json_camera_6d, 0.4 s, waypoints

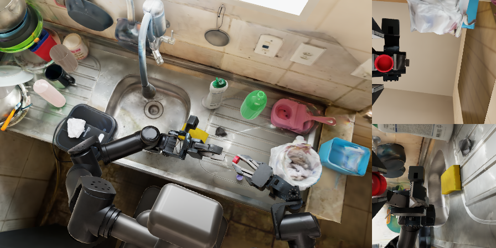R 188 135 1009, -74 -46 49, -61 77 -21, 28. L 130 111 1041, 92 17 -37, -27 -43 -86, 57. Camera 1201, -1 -26 -96
{"right": {"position": [0.188, 0.135, 1.009], "rotation": [0.280, 0.452, 0.847, -0.608, 0.766, -0.208], "gripper": 0.028}, "left": {"position": [0.130, 0.111, 1.041], "rotation": [0.301, -0.889, 0.346, -0.268, -0.427, -0.864], "gripper": 0.057}}

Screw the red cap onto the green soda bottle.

{"right": {"position": [0.234, 0.131, 0.974], "rotation": [0.528, 0.558, 0.641, -0.594, 0.782, -0.192], "gripper": 0.000}, "left": {"position": [0.147, 0.080, 1.055], "rotation": [0.168, -0.979, 0.119, -0.120, -0.140, -0.983], "gripper": 0.106}}
